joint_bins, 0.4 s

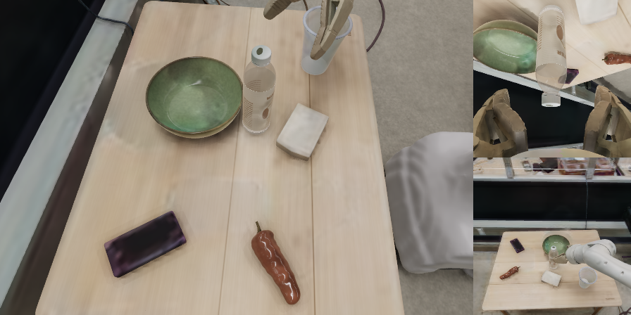R joints -47 48 81 94 -45 36 -187, 556 -72 211, 51 48 -72, -68 73 0, 99. Camera 614 338 554, 3 -46 -89, -100 -7 0

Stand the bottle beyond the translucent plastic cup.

123 130 128 132 126 123 126 148
